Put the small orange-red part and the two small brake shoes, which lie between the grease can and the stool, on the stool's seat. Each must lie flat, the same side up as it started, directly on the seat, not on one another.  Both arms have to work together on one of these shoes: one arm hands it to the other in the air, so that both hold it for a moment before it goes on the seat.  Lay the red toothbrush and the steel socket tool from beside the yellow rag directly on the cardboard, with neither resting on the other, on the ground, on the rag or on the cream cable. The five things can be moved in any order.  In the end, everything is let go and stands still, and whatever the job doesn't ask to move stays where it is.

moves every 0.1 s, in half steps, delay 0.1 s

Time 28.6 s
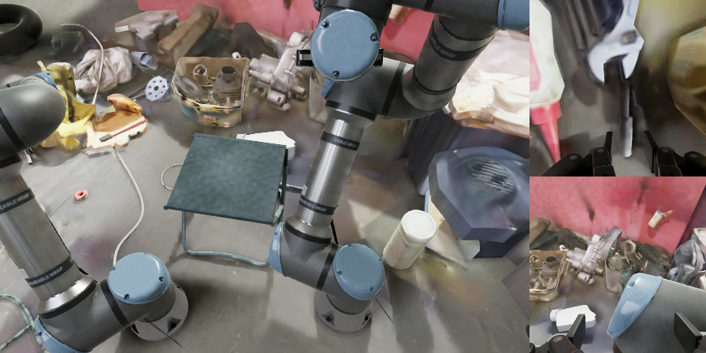C551 R538604408517558580599489487088 L303737462500600500578500562036

L503516499
L503514499
L503512499
L503510499
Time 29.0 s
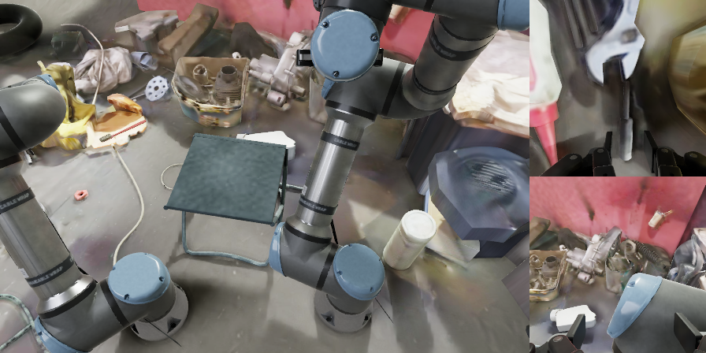C551 R538604408517558580599489487088 L303738462500600500578500562036

L503510499
L503510499
L501510498
L501510498
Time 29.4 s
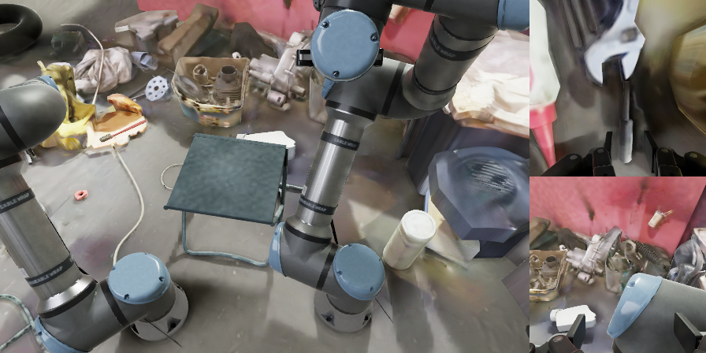C551 R538604408517558580599489487088 L303739462500600500578500562036

L501510498
L501510498
L501510498
L501510498
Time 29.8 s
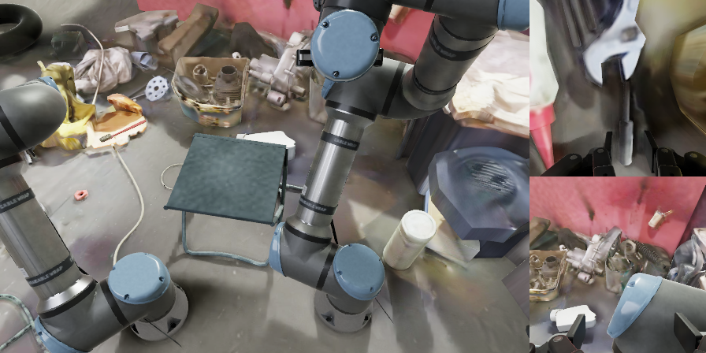C551 R538604408517558580599489487088 L303740462500600500578500562036

L501510498
L502510497
L502508497500498500464
L502506497500498500464
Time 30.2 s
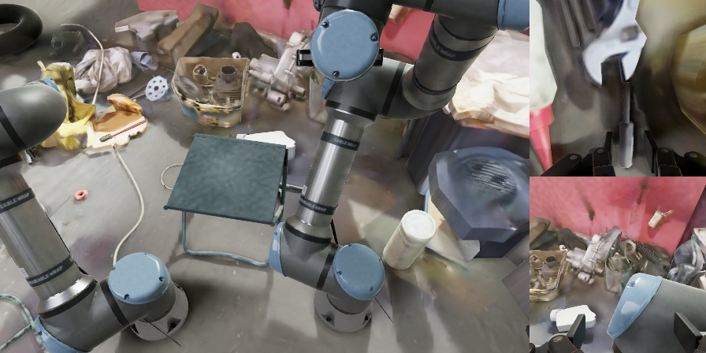C551 R538604408517558580599489487088 L303741462500600500578500562036

L503504499500498500464
hold
L501502498498500499474
L501502498498500499486
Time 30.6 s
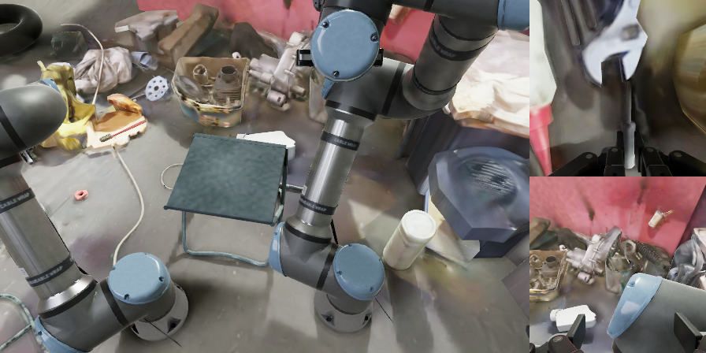C551 R538604408517558580599489487088 L303742462500600500578500563014

L501502498498500499486
L501502498500500500486
hold
hold
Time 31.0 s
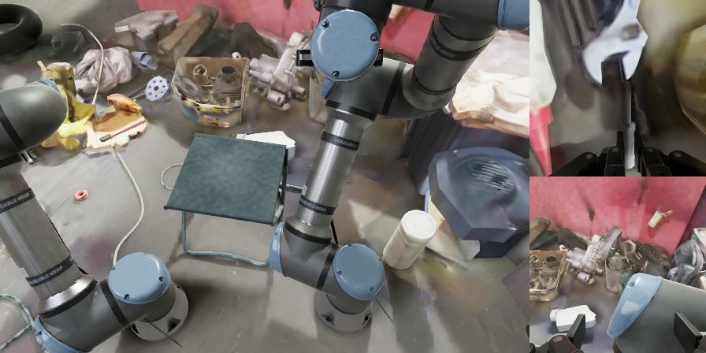C551 R538604408517558580599489487088 L303742462500600500578500563014

hold
hold
L502502497
L502502497
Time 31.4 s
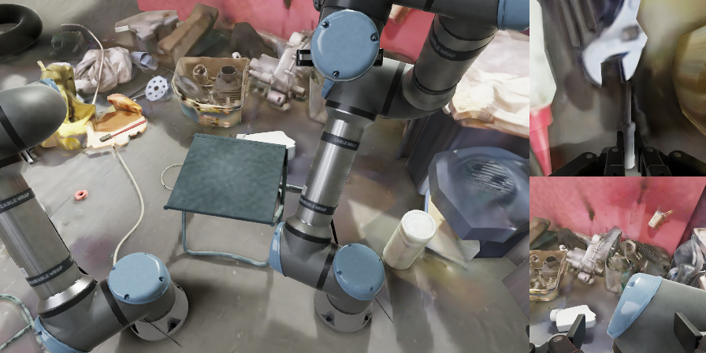C551 R538604408517558580599489487088 L303742462500600500578500563014

L502502497
L502502497
L502502497
L502502497
L502502497
L502502497
L502502497
L502502497
L502502497
L502502497
L502502497
L511488497498502499490
L537456497498510499490
L574406494498522499490
L618352489500536500490
L660306475500548500490
L636338474500540500490
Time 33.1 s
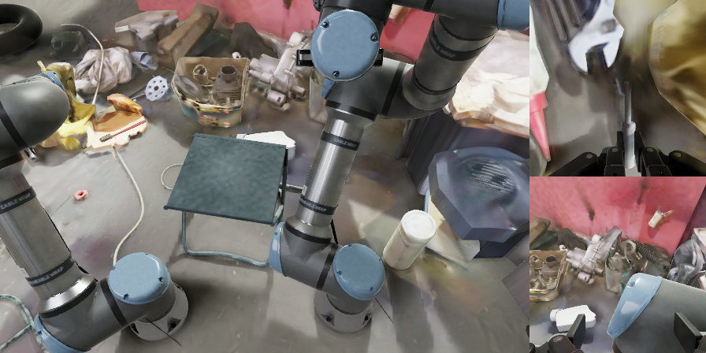C551 R538604408517558580599489487088 L310732461500600500583500556014

L661322457500548500490
L678318437500554500490
L646356443500544500490
L661350423500548500490
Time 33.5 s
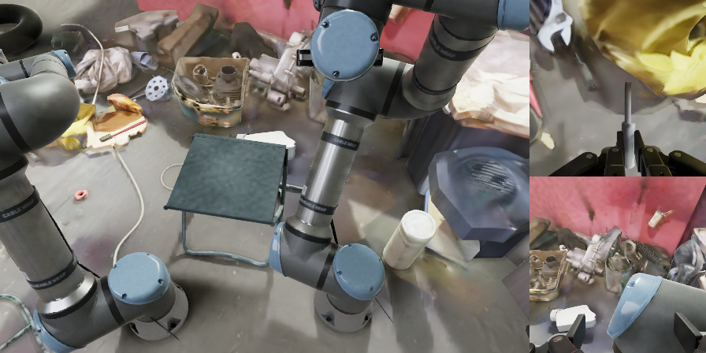C551 R538604408517558580599489487088 L329711457500600500592500539014

L663358408500550500490
L665366398500550500490
L652384397500548500490
L618414413500538500490
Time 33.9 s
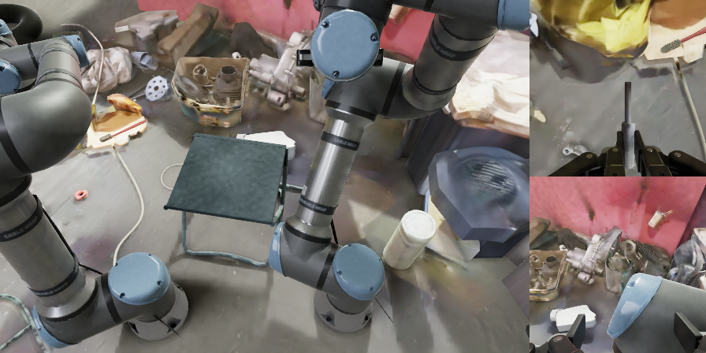C551 R538604408517558580599489487088 L348693448500600500598500520014

L579444438500526500490
L545468462500516500490
L524484480500508500490
L512492489
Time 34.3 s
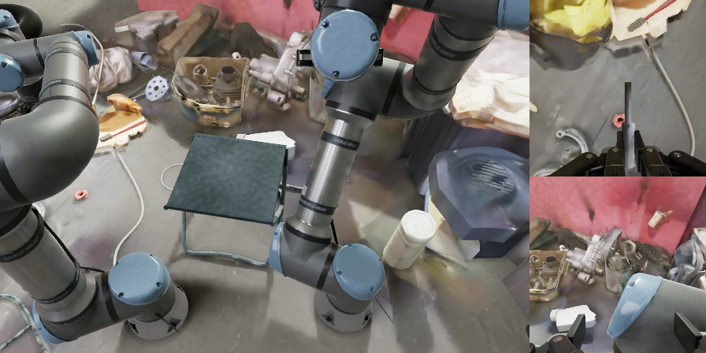C551 R538604408517558580599489487088 L359685439500600500600500507014

L507496493
L505498496
L504500498
hold
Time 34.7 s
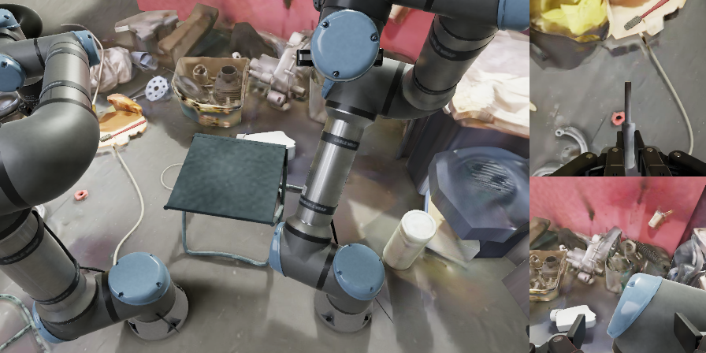C551 R538604408517558580599489487088 L360684439500600500600500506014

hold
L500504507499504502490
L497516531499514502490
L494536567500530500490
L488560610500548500490
L486588651500566500490
L487616683500582500490
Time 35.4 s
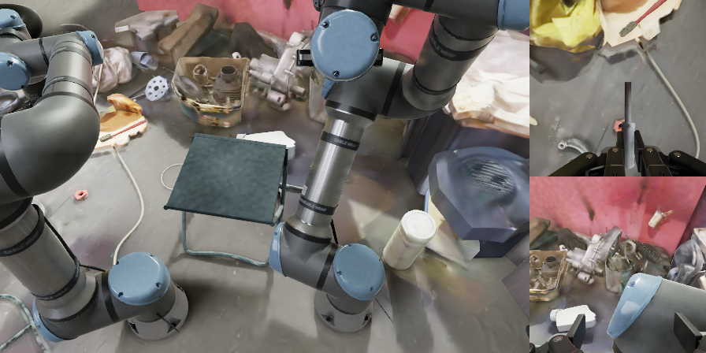C551 R538604408517558580599489487088 L360688445500600500600500495014

L492644702500594500490
L498666711500600500490
L501634661500578500490
L507644655500578500490
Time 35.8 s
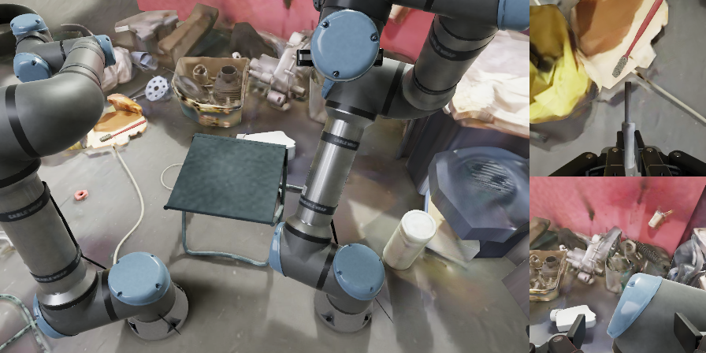C551 R538604408517558580599489487088 L358704468500600500591500460014

L512648644500574500490
L515652639500574500490
L515644623500566500490
L515616594500552500490
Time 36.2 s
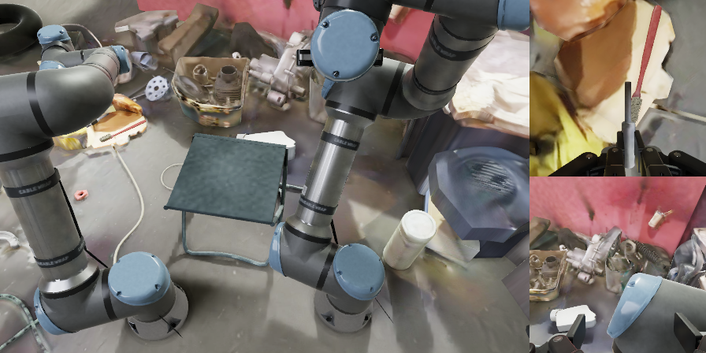C551 R538604408517558580599489487088 L359721486500600500574499433014

L510578563500536500490
L507546538500520500490
L504524519500510500490
L504512509
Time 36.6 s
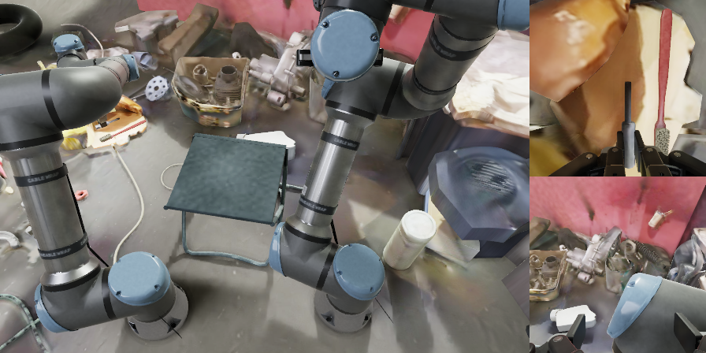C551 R538604408517558580599489487088 L361732495500600499562499421014

L501506506
hold
hold
hold
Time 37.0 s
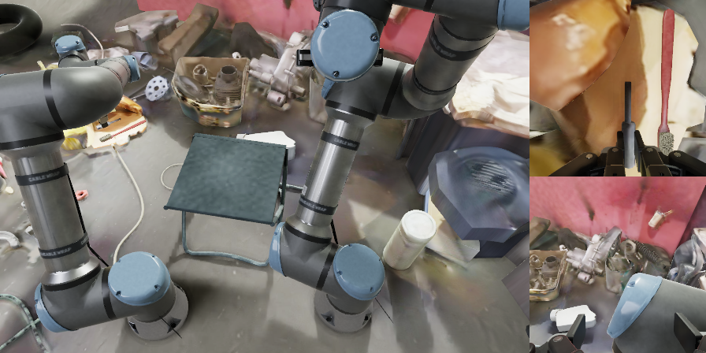C551 R538604408517558580599489487088 L361733496500600499561499421014

hold
L500502500
L500506500
L500508500
L500510500
L501510498
L501512498
L502510497
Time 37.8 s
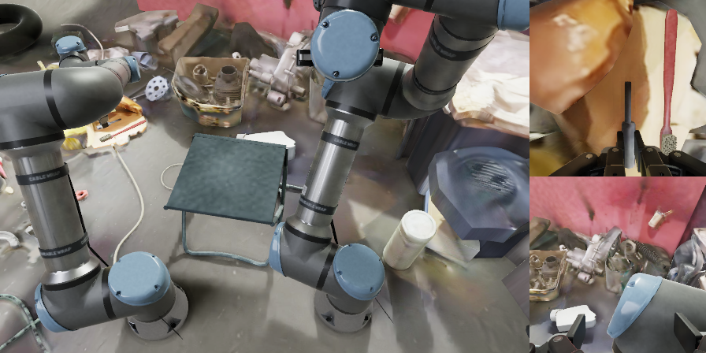C551 R538604408517558580599489487088 L361734496500600500561500420014

L500510496
L499510497
L499510497
L499510497
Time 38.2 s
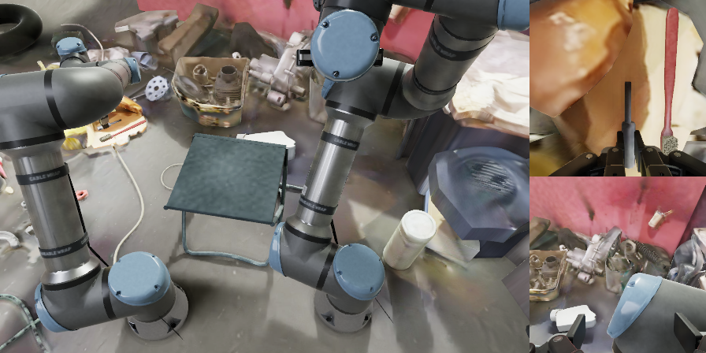C551 R538604408517558580599489487088 L361735496500600500561500420014

L499512497
L499512497
L499510497
L499510497
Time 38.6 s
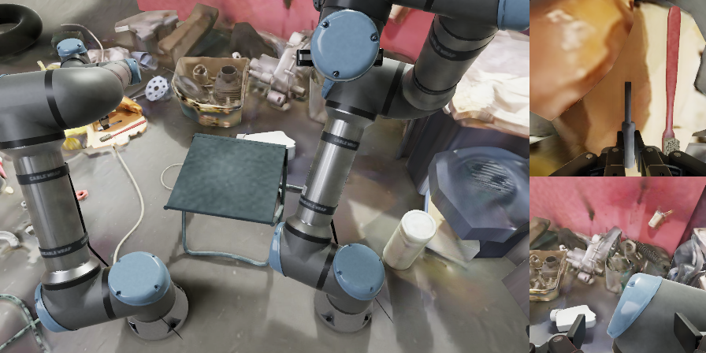C551 R538604408517558580599489487088 L361736496500600500561500420014

L500508496
L500506496500500500514
L500506496500500500513
L499504497500500500513
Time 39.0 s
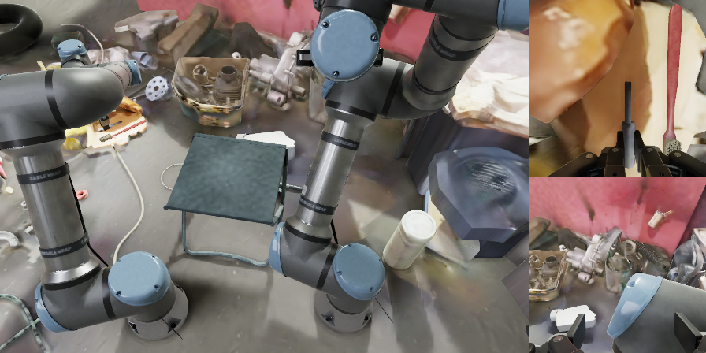C551 R538604408517558580599489487088 L361737496500600500561500420014

L499502497500500500513
L499502497500500500511
hold
hold
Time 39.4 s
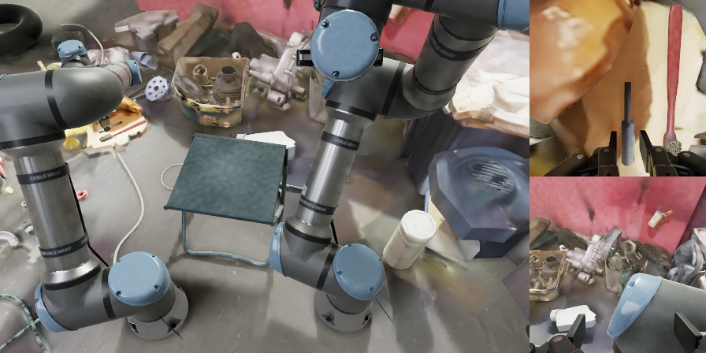C551 R538604408517558580599489487088 L361737496500600500560500420027

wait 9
L491464476
L474394418500502500500
L460332357500504500500
L465348367
